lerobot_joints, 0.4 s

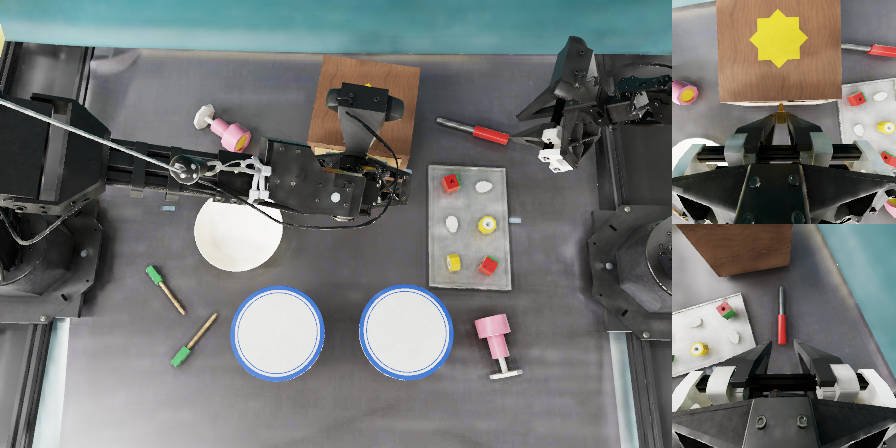R joints -68 -10 63 74 30 -113, 215 -275 55, 20 61 -77, 95 -32 0, 32. L joints 2 28 -6 32 66 -93, 126 -15 72, 49 -6 -87, -13 -99 -1, 11. Camera -173 1 787, 29 1 -96, 3 -100 -1
{"right_j1.pos": -67.6, "right_j2.pos": -10.4, "right_j3.pos": 62.6, "right_j4.pos": 74.1, "right_j5.pos": 30.3, "right_j6.pos": -113.0, "right_grip.pos": 52, "left_j1.pos": 2.2, "left_j2.pos": 28.5, "left_j3.pos": -5.8, "left_j4.pos": 32.2, "left_j5.pos": 65.5, "left_j6.pos": -92.9, "left_grip.pos": 18}

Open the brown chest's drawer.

{"right_j1.pos": -67.6, "right_j2.pos": -10.4, "right_j3.pos": 62.6, "right_j4.pos": 74.1, "right_j5.pos": 30.3, "right_j6.pos": -113.0, "right_grip.pos": 53, "left_j1.pos": -2.4, "left_j2.pos": 27.3, "left_j3.pos": -4.0, "left_j4.pos": 32.2, "left_j5.pos": 67.2, "left_j6.pos": -97.1, "left_grip.pos": 0}
